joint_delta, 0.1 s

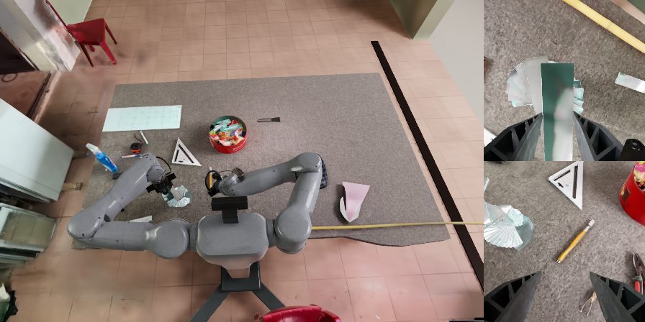R joints -11 -63 -13 -125 120 18 -64, 322 89 201, 44 37 -82, 64 -77 0, 49. L joints 158 5 -145 -116 11 -28 -75, 310 339 200, 1 -1 -100, -50 86 -1, 30. Camera -194 -40 1360, 49 0 -87, -5 -100 -2

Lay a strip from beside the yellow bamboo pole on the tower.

R509560490469486512522501 L525562515508530493549470
